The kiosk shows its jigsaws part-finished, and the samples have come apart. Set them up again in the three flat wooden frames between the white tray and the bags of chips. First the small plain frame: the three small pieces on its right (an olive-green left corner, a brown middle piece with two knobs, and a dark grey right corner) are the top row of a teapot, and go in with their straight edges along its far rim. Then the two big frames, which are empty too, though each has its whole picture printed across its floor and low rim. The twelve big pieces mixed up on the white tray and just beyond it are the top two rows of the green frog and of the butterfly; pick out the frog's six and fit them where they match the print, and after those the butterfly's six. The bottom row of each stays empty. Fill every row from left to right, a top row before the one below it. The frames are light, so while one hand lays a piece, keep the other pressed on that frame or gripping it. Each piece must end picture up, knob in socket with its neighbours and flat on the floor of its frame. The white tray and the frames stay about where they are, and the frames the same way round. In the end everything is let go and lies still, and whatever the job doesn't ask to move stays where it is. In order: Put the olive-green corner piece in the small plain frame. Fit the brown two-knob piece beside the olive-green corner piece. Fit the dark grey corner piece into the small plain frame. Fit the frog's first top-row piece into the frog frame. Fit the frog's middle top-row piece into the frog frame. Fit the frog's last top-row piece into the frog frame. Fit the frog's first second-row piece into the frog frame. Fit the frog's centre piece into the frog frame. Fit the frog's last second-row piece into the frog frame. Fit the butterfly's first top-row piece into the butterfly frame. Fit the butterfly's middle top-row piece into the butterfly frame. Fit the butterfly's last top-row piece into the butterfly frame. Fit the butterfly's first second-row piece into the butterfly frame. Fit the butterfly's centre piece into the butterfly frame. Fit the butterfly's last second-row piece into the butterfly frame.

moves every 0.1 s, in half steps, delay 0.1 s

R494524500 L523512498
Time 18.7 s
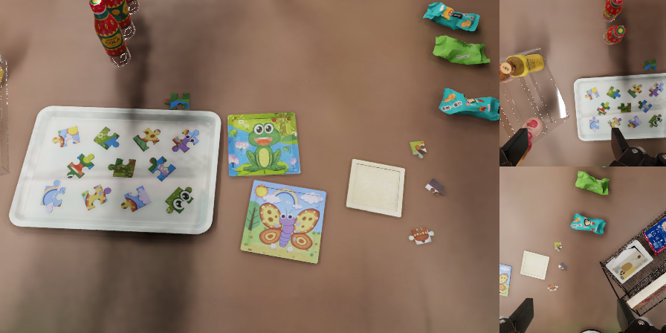C565 R611609364499599488600501502088e623551253 L390612391496600494599503486088e366553279

R487546501 L544522498
R477584501 L584542495506500500500
R467612502504498500500 L614556494512500497500
R457640500 L641572488518502497500
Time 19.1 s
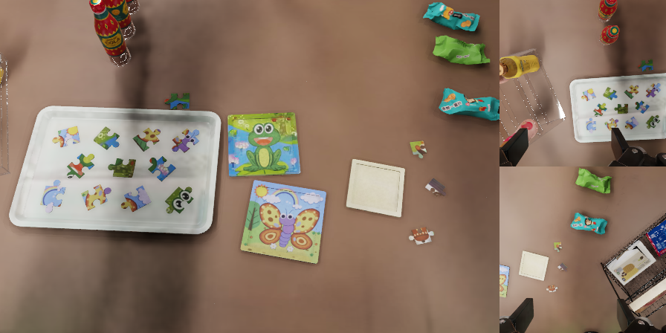C565 R609618364500599488600501503088e623551254 L399616391496600496599503486088e368553279

R452658493506500500500 L653578479520502496500
R451668489506500500500 L658582470525502497500
R451672485509500501500 L653582464526500496500
R453670484509500501500 L647580459527500498500
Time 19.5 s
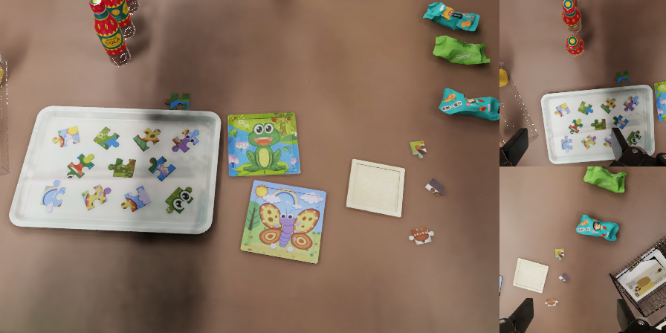C565 R603639365500599489600500505088e622551254 L421628389500600504599501484088e371553277

R455670483509500501500 L641578455529500497500
R454668481509502501500 L641576453530502499500
R455668483508502499500 L641576453529502497500
R457668483506500500500 L643578453529502497500
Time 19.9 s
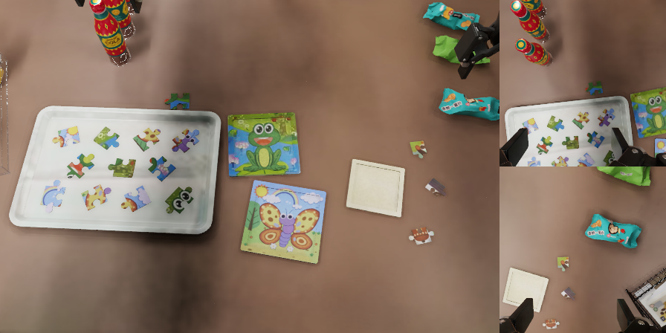C565 R596665362500600493600501506088e620552258 L445640383502599517598501482088e374553276

R457668484508500499500 L647582453528500495500
R462666485508498499500 L649586452528500494500
R464666486507498497500 L652586449526502494500
R470648488507498497500 L651586447525502492500
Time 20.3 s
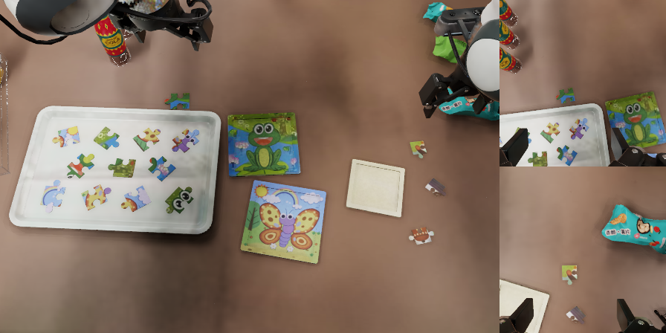C565 R590690359499600495600501507088e618555268 L467652374504595530598502481088e380555278

R473630491507498497500 L652584445525502492500
R481600497508500499500 L655584441524502491500
R488574503508500499500 L658582442526502490500
R496550506506500498500 L660580444526502490500
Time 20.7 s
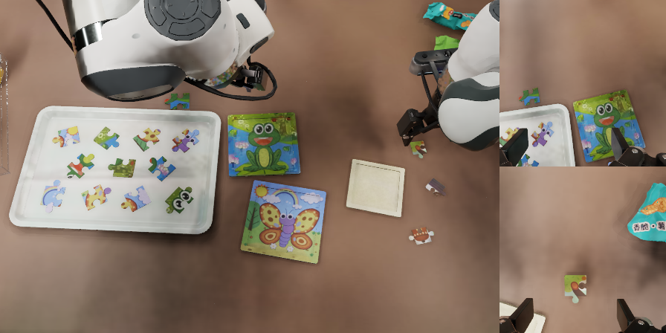C565 R586711356499600497600501509088e615561280 L491667362507590543598502478088e390560284

R501534508 L660582444526502490500
R504524509 L662582441526502490500
R504520511 L658582438526500490500
R503516512 L656582437527500492460
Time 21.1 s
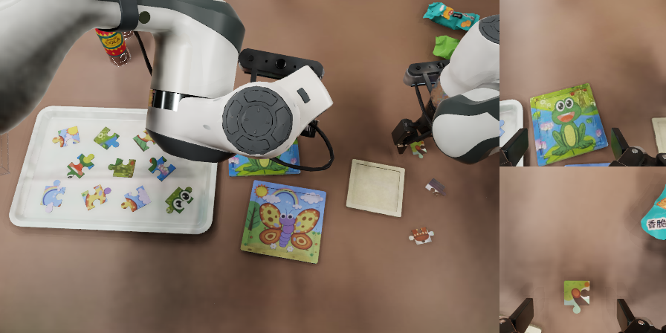C565 R585716356499600498600501509088e614563284 L510678351512585552597501476088e402568286

R503512512 L654582433529498491460
R501508513 L652582432529498491460
R501504513 L649582431531500490460
R501502514 L631576440531500490460
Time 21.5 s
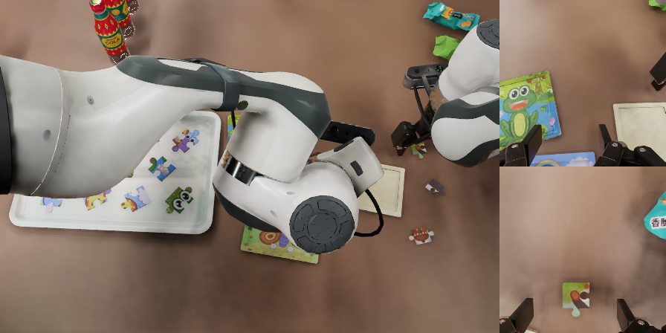C565 R585718355499600498600501509088e614564285 L530691337516578561597501474059e418580284

R503500514 L618568450530500488460
R503500514 L591554469528500489460
R503502512 L571542485524500491467
R501502508 L548528501518498491477
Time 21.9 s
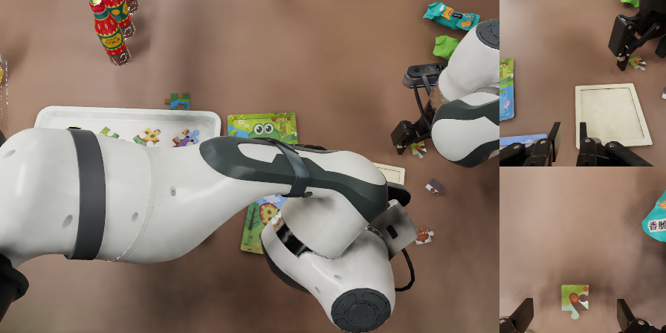C565 R586717356500600499600500509088e614564285 L544703326519570569596501472018e430594278

R500502504 L532520511512498493487
L522512517509496494500
L517508517507496495500
L514504514507498495500
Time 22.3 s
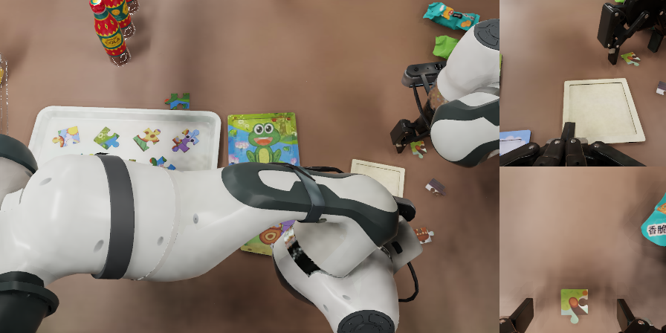C565 R586718357500600499600500509088e613565285 L547708326520567572596501472000e434600276

L514502508507498495500
L513500506507498495500
L513496506505498496500
L513494506505498496500
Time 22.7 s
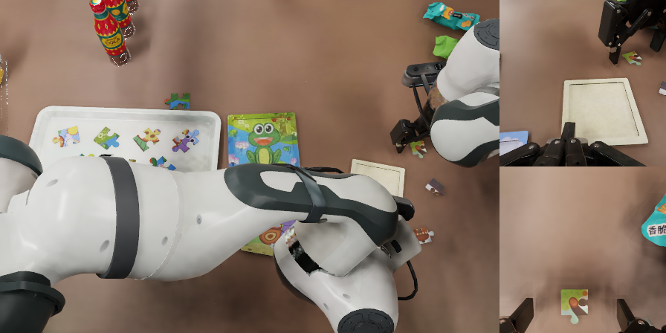C565 R586718357500600499600500509088e613565285 L547709327520566572596501473000e434601277

L513492506505498496500
L510492505505498496500
L508494503506498498500
L505498502
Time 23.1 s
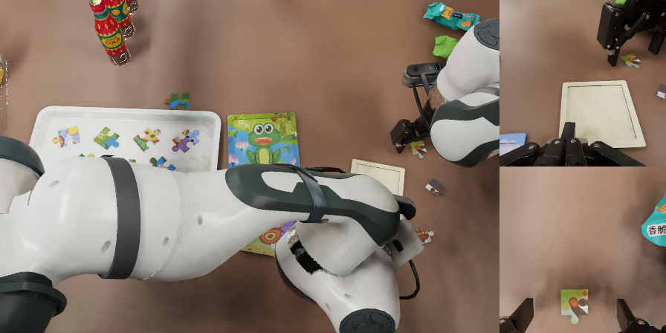C565 R586718357500600499600500509088e613565285 L548709327520565573596500473000e435602277

hold
hold
hold
hold
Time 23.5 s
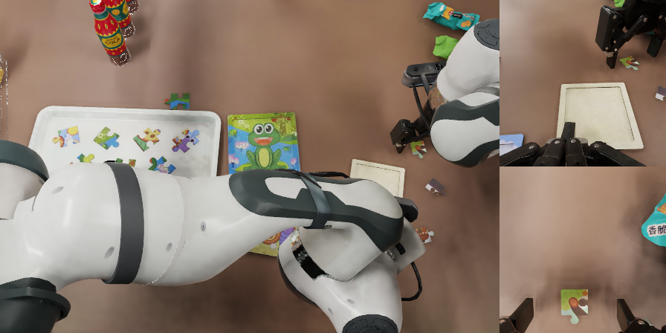C565 R586718357500600499600500509088e613565285 L549708327520564574596500474000e435603276

hold
hold
hold
hold
R499498498500500500460 L497500497
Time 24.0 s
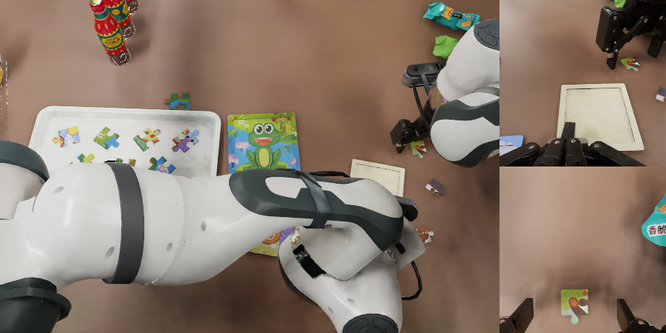C565 R586718357500600499600500509088e613565285 L549708327520564574596500474000e435603276

R499498498500500500460 L497502497
R499498498500500500460 L496504495
R499498498500500500460 L493504494
R499498498500500500460 L493510494
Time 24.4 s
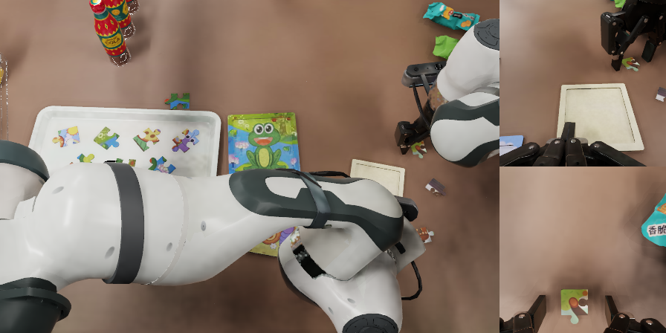C565 R586718357500600499600500509056e613565285 L549708327520564574596500474000e435603276

R501498497500500500460 L493516494
R500498494500500500460 L495520493
R502500493500500500465 L496520495
R502500493498500501473 L498520494
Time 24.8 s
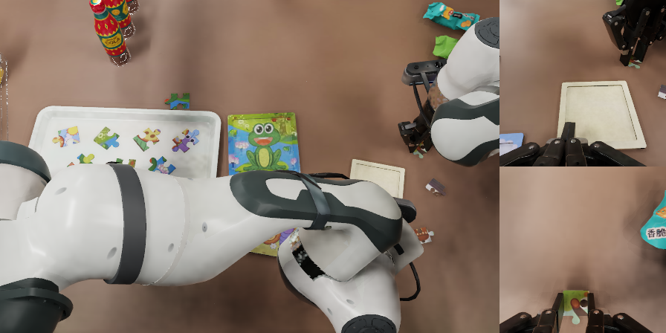C565 R585717358500600500600500509027e613564285 L548710327520564574597500474000e435604276

R502500493498500501473 L499514496
R502500493498500501473 L501508497
R501500491 L503504497
R502500493 L504500499
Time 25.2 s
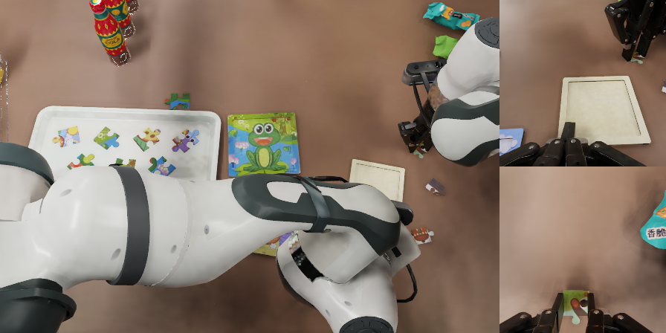C565 R585717358500600500600500509027e613564285 L548712327520564574597501474000e436604276

R502500493 L504500499
R502500493
R502500493
R502500493
R502500493
R502500493
R500500494
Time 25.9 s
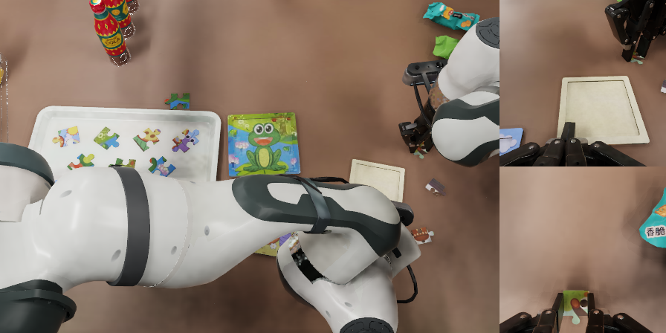C565 R586717358500600500600500509027e613564285 L548712327520564574597500474000e436604276

R499500496
hold
hold
hold
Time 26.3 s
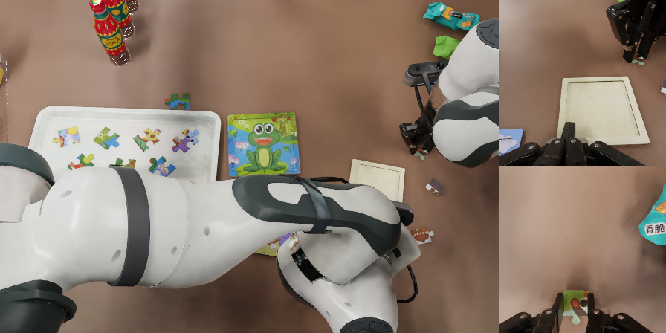C565 R586717357500600500600500509027e614564284 L548712327520564574597500474000e436604276

R492478497 L502504499
R486454492 L504506500
R456432481500508500490 L504508500
R429414472502516499490 L505510502
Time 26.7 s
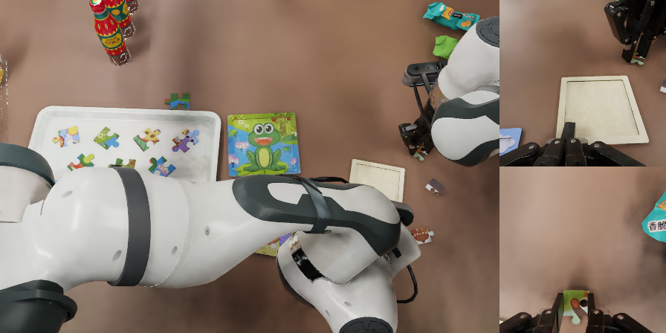C565 R584714356500600498600501509027e613562282 L548712327520564574596500474000e436605276

R394422455504526499490 L503510501
R365438441504534499490 L500510500
R367468440504540499490 L497508499
R380494446502542499490 L497508497
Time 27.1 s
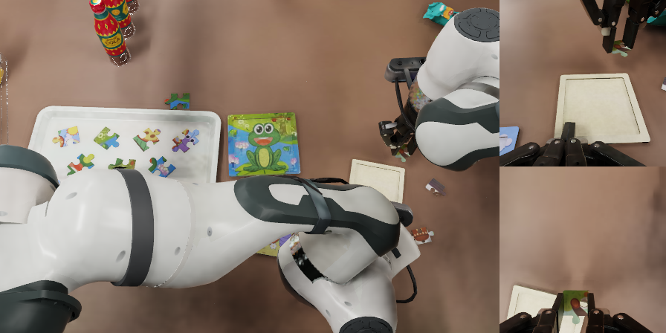C565 R566705348499600499600500497027e610559275 L548714327520564574596500474000e436606276

R418516466502540499490 L494508496
R448528484501536497490 L492512497
R475534501502526499490 L491512495
R486538514504516499490 L491512495
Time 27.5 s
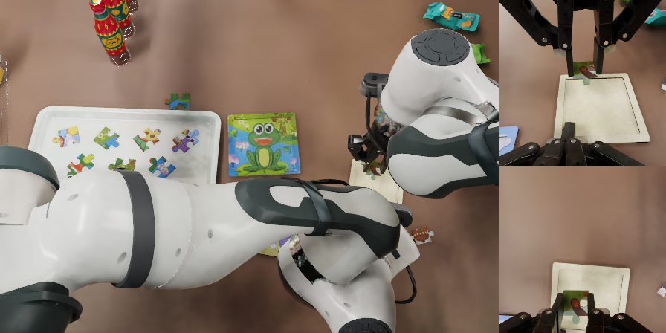C565 R556706341500600498598500483027e607559273 L549714327521564574596500474000e436606276

R492536523504510500490 L490512495
R491532527506506500490 L490512495
R489526528506506500490 L490512495
R490520530508506499490 L490512495
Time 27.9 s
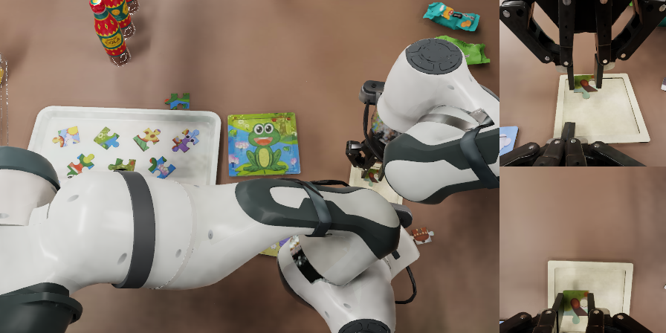C565 R556710339500600496598499479027e605560275 L549714327521563574596500474000e437606276

R488514530508504499490 L490510495
R488510530508504499490 L490510495
R488508530508504499490 L490510495
R488508530508504499490 L490510495
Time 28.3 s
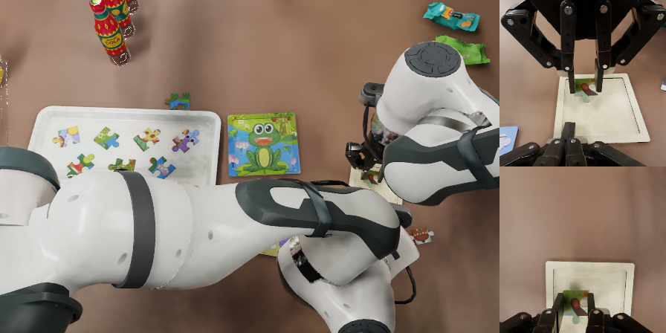C565 R557711339500600496598499478027e605561276 L549714327521563575596499474000e437606276

R488508530508504499490 L490510495
R491508525506502500490 L490510495
R492508518 L490510495
R495506510 L490510495
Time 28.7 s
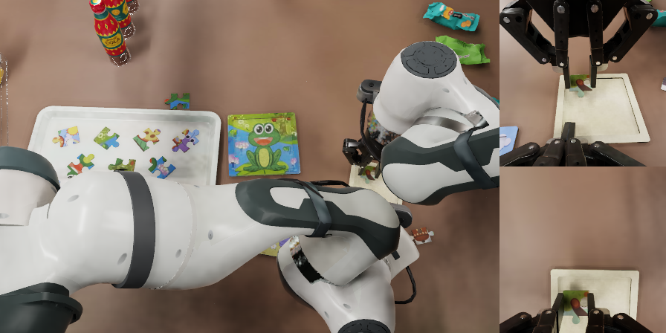C565 R555712343500600499597500477027e604562277 L549714327521563575596499474000e437606276

R500502504 L490510495
L490510495
R501496497 L490510495
R501496497 L490510495
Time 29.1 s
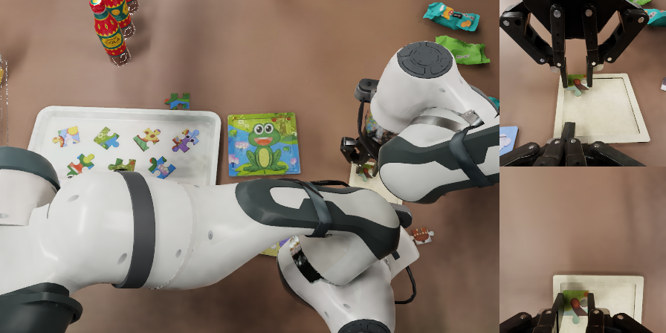C565 R555713343500600500597500477027e603563278 L549714327521563575596499474000e437606276

R501496497 L490510495
R501496497 L490510495
R501496497 L490510495
R501496497 L490510495
R501496497 L490510495
R501496497 L490510495
R501496497 L490510495
R501496497 L490510495
R501496497 L490510495
R503498497 L490510495
R502498495 L490510495
R502500495 L490510495
R502500495 L490510495
R502500495 L490510495
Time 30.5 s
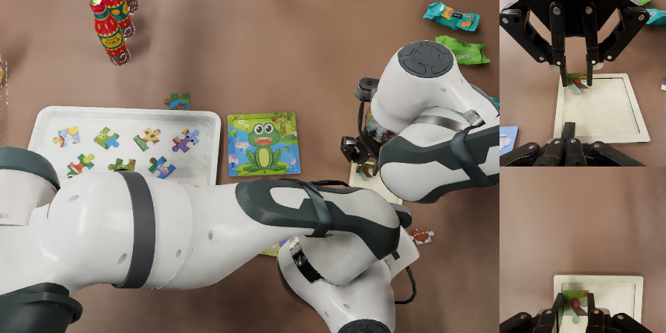C565 R555712343500600500597500477027e603562278 L549714327521563575596499474000e437606276

L490510495
L490510495
L490510495
L490510495
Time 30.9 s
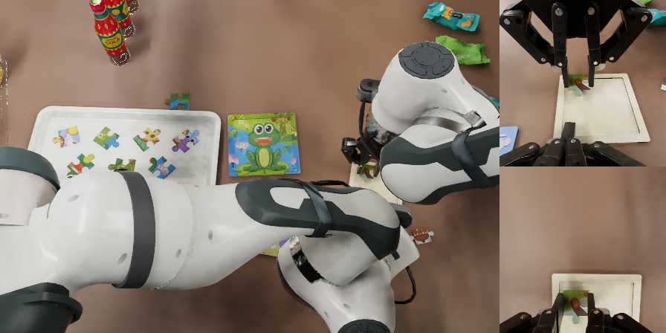C565 R555712343500600500597500477027e604562278 L549714327521563575596499474000e437606276

L490510495
R497504503 L490510495
R496510506 L490510495
R495514509 L490510495
R493516509 L490510495
R492518512 L490510495
R490520513 L490510495
R490520513 L490510495
R490520513 L490510495
R489518515 L490510495
R489516515 L490510495
R489516515 L490510495
R489516515 L490510495
R491516514 L490510495
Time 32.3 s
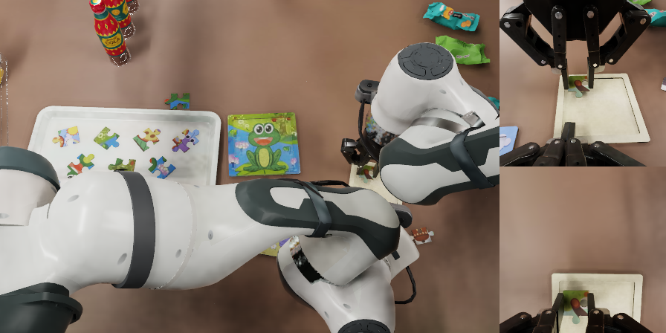C565 R555713343500600500597500477027e603563278 L549714327521563575596499474000e437606276

R494512511 L490510495
R497508508 L490510495
R500502504 L490510495
L490510495
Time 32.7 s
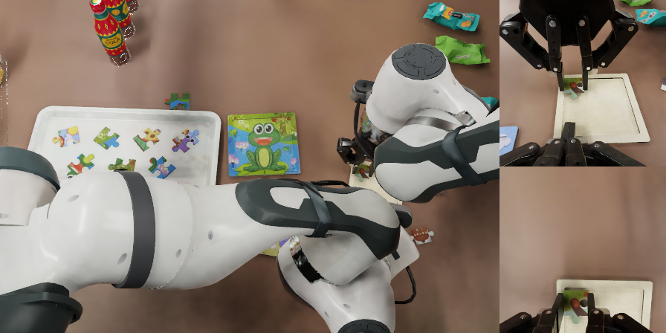C565 R553715344500600499597500478027e602564281 L549714327521563575596499474000e437606276

R504496499 L490510495
R504494499 L490510495
R504496499 L490510495
R503494497 L490510495
R503494497 L490510495
R503494497 L490510495
R503494497 L490510495
R503496497 L490510495
R503496497 L490510495
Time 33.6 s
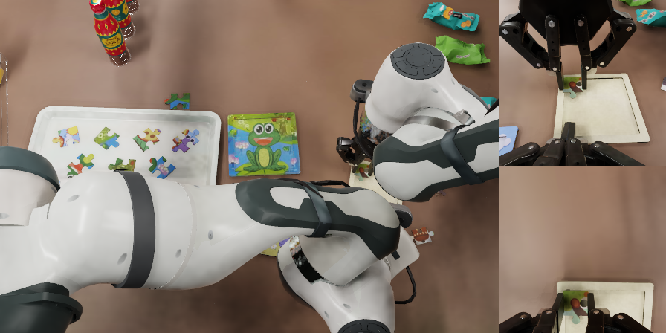C565 R553715345500600500597500477027e602564281 L549714327521563575596499474000e437606276

R505498496 L490510495
R504498494 L490510495
R504500494 L490510495
R503500497 L490510495
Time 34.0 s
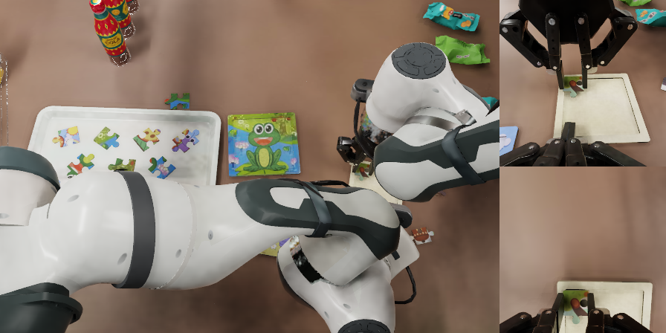C565 R554715345500600500597500477027e602564280 L549714327521563575596499474000e437606276

L490510495
L490510495
L490510495
L490510495
R498500501500500500514 L490510495
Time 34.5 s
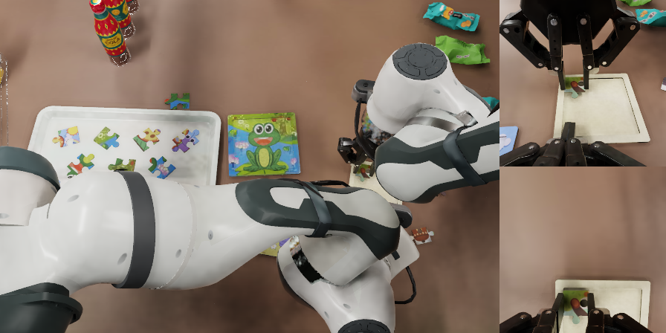C565 R554715344500600500597500477027e602564280 L549714327521563575596499474000e437606276

R498500501500500500508 L490510495
R498500501500500500508 L490510495
L490510495
L490510495
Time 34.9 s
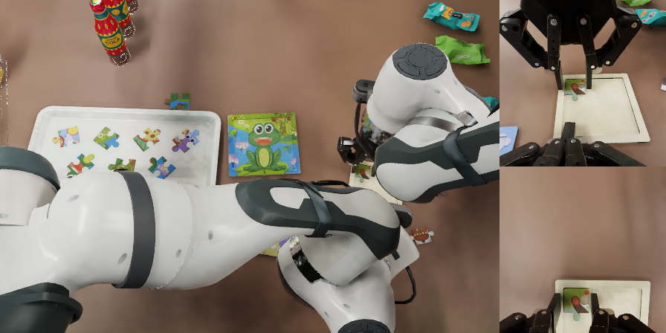C565 R554715344500600500597500477035e602564280 L549714327521563575596499474000e437606276

L490510495
L490510495
L490510495
L490510495
L490510495
R514482503 L490510495
R529464504 L490510495
R560446483499522498500 L490510495
R588436457497542499500 L490510495
R609444412497568499540 L490510495
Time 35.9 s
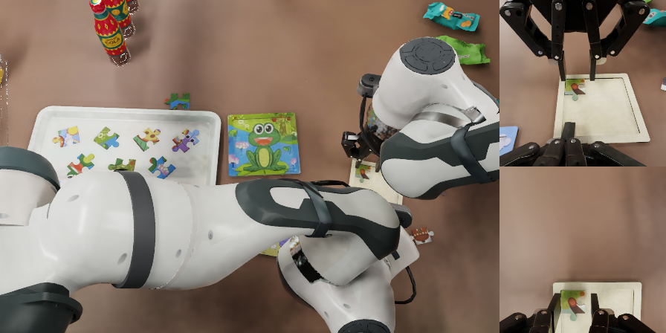C565 R559710345500600501595500470035e605561275 L549714327521563575596499474000e437606276

R616452375496586501540 L490510495
R609476345496598501540 L490510495
R598494333499602503540 L490510495
R568516349501604504532 L490510495
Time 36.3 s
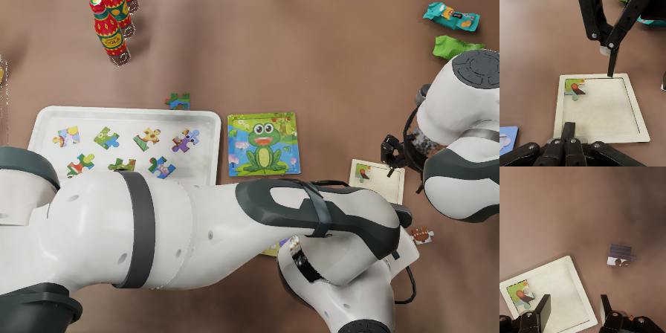C565 R574706328502600499573498431065e612554263 L549714327521563575596499474000e437606276

R542532367502606506522 L490510495
R512538405502594506513 L490510495
R493540434501582504500 L490510495
R487536466501554504500 L490510495
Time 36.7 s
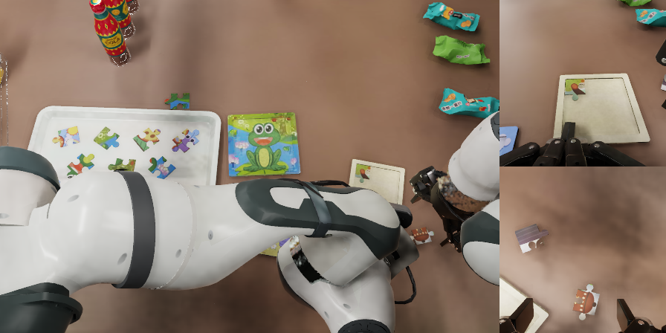C565 R580711311501600500532499405088e614552256 L549714327521563575596499474000e437606276

R486534486501532502500 L490510495
R490534497499514503500 L490510495
R494534500498506501500 L490510495
R494530502 L490510495
